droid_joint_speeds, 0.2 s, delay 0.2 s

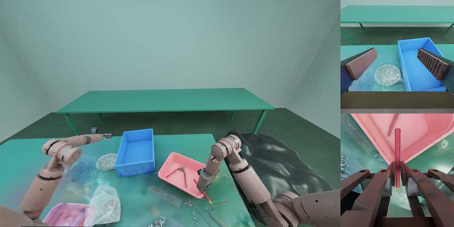R joints -69 103 77 -104 1 118 2, 360 -154 121, 7 4 -100, 48 -88 0, 10. L joints -96 -93 101 -132 16 84 -22, 603 426 287, 82 0 -58, 0 -100 0, 81. Torso joints 137. Base. Camera 51 0 786, 85 2 -53, 1 -100 -2

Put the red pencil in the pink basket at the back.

[0.58, 0.12, 0.42, 1.18, -0.22, -0.63, 0.21, 1.00, 0.00, 0.00, 0.00, 0.00, 0.00, 0.00, 0.00, 0.00, 0.000, 0.000, 0.000, 0.00]
